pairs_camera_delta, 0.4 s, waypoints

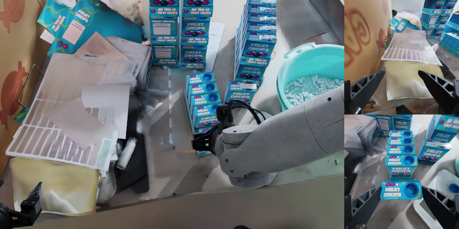R 109 56 787, -10 -9 99, 99 -14 8, 77. L -331 157 663, 7 -42 90, 100 6 -5, 82. Camera 794, 0 -50 -87

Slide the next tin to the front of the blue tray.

R: position x=+0 y=+2 z=+0 rotation rx=-0.4 ry=-0.1 rz=+0.1 grip=+6
